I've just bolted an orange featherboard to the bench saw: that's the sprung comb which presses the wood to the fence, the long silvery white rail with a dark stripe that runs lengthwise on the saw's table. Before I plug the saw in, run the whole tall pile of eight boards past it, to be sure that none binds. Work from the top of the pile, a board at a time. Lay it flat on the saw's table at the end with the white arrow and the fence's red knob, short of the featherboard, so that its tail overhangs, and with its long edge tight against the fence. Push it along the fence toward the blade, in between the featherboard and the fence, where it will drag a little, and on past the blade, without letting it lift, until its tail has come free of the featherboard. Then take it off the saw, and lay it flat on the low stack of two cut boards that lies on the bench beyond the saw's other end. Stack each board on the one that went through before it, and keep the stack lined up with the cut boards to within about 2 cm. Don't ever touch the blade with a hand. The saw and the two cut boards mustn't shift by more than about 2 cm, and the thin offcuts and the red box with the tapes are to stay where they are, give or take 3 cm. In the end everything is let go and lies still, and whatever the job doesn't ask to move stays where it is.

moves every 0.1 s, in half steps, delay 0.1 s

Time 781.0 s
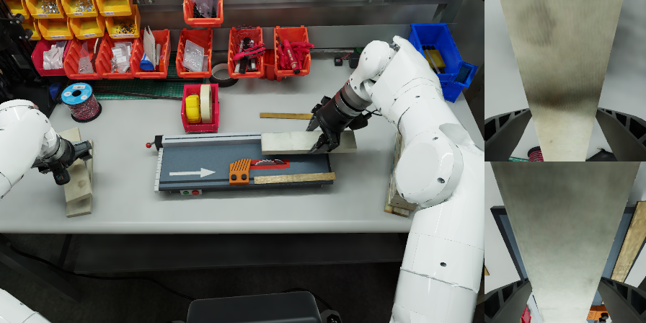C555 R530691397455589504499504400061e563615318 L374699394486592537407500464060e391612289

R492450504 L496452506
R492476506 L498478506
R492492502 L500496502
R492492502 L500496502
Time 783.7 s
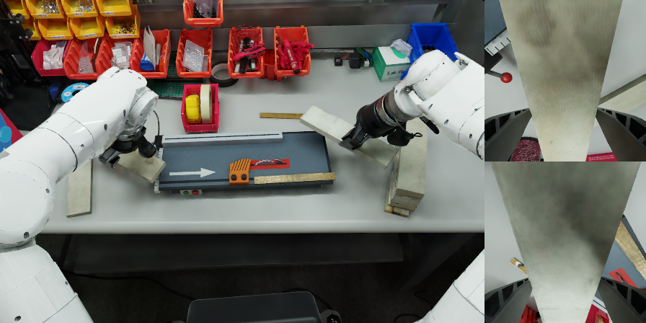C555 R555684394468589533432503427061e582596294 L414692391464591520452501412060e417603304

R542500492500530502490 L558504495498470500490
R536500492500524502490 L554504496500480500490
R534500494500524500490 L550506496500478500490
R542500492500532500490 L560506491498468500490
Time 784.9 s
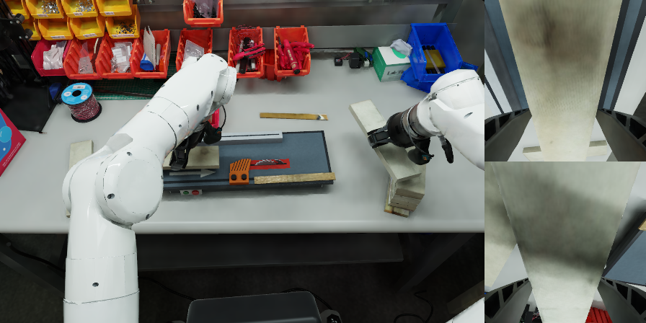C555 R576684391490589545403502474061e589594282 L445698389459591501500500400060e446613316

R545502490500534500490 L496540498
R559502489498538498490 L498536496e514508503
R554500491498538500490 L498522494e516500499
R556500491498538500490 L490502500500500504521
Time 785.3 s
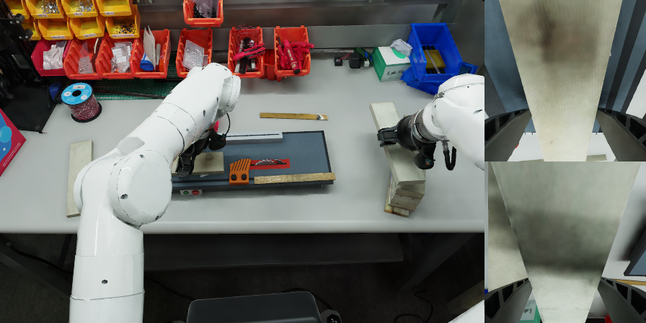C555 R585684389500589546400500501061e588592281 L445704389460592500500500400060e447615317

R557502489500538498490 L492500500500498500521
R554510491500538498490 L500494502514500499518
R553518488498536500490 L500488504528500499500
R534528492498522498490 L502484500530500499500
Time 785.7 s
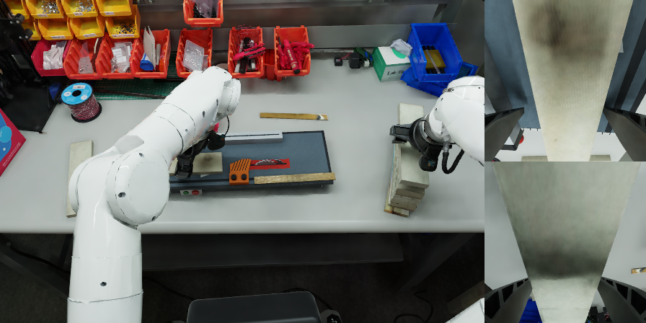C555 R595686387512589544404499528061e585590281 L445702391459591511501512401080e446610315

R518536497498508498490 L504486500530500499500e467450470
R504530496 L503492516526500499500e483474483
R502518498 L497494532520500501500
R502508500500500500521 L496500536514500501500
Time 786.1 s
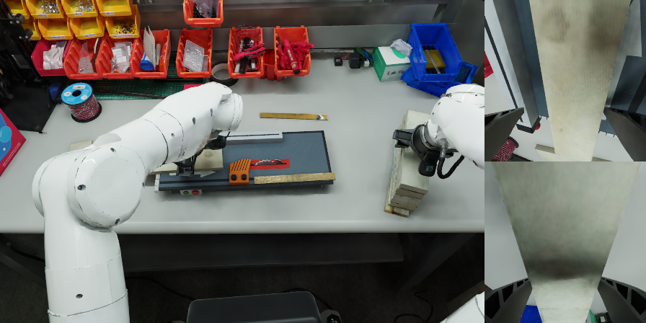C555 R597690387514589543405500531062e585591283 L445699397459586530500533406081e441604311

R502506500500500500521 L497504532510498500500
R500484498500500500518 L497504518
R500470496 L500506504
R504468500 L500504502
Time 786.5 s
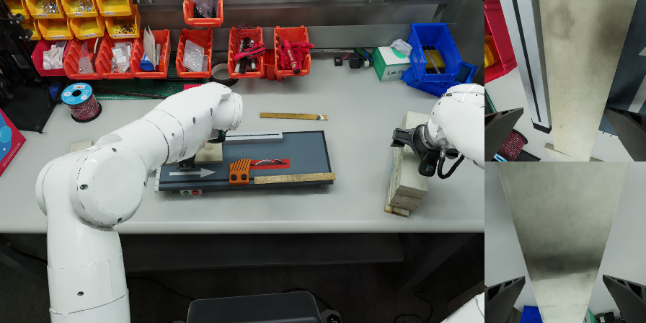C555 R596687387514589543405500531080e585590282 L445699399459585532501536407081e441604312

R504474496 L500504502e512494497
R502480490 L500504502e514492497
R500482490 L494500502
R500486490 L494500502
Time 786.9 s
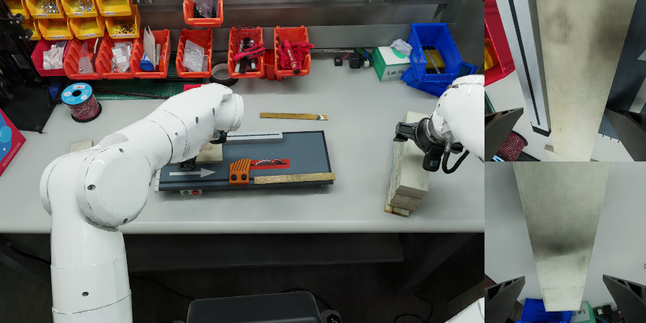C555 R596683386514589543405500531080e584588280 L446700400459585532501536407081e442604312

R500488492 L496500502
R502490492 L496500500
R502490490
R502490492 Le516490495
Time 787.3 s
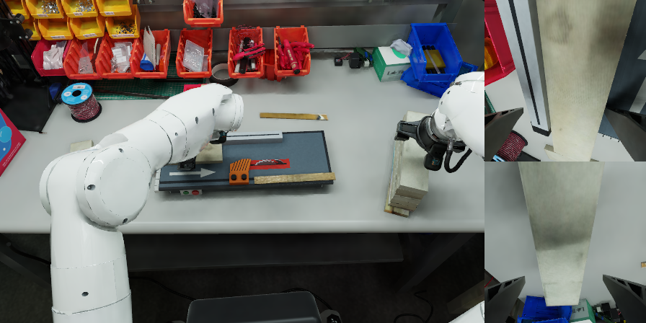C555 R596680384514589543405500531080e584587278 L446700399459585532501536407081e443604312

R502494494 Le516490495
R502500496
R502504496
R504502498
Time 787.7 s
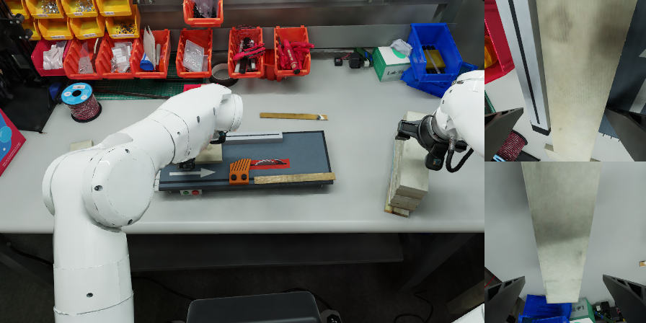C555 R596680384514589543405500531080e584587277 L445700399459585532501536407081e444603311

R504502498
R504502498
hold
hold
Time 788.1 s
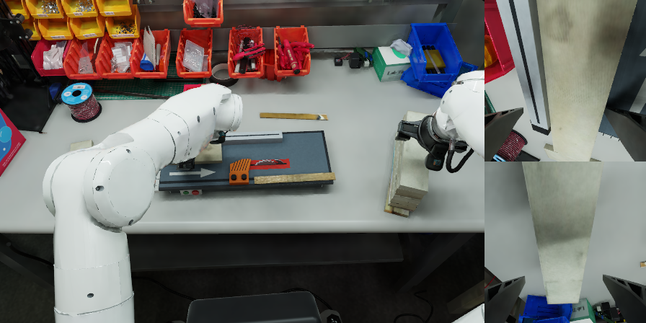C555 R596680384514589543405500531080e584587277 L445700399459585532501536407081e443602311

hold
L488498489500502496500
L477498477500504494500
L451500478499504486500
L441506483497506478500
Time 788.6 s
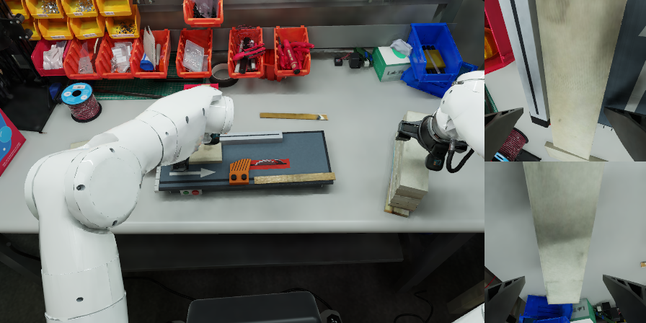C555 R596680384514589543405500531080e584587277 L440699398464587535499537407081e437600308

L438502491497504480500
L440504491497506482500
L436504491497508480500
L430504491499504478500
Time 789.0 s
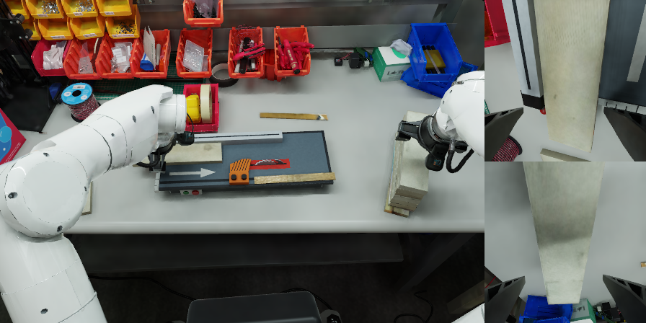C555 R596680384514589543405500531080e584587277 L428699397479591536499536407081e421598303

L430504493499504478500
L430506493497506478500
L432504495497504480500
L447504514499502484500
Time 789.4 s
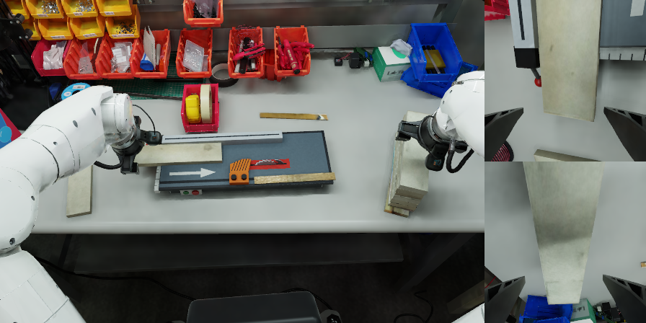C555 R596680384514589543405500531080e584587277 L414699397494593536500536407081e409601298

L461506530499502488500
L486510537498502494500
L508510540e514534535
L543508524
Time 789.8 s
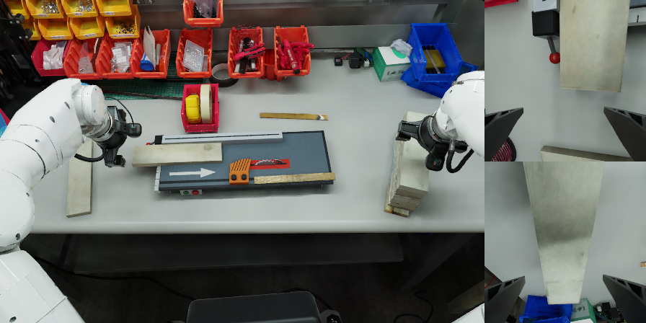C555 R596680384514589543405500531080e584587277 L410699405499593537500537407081e408605300

L560508507
L568506499
L570508497
L576508496
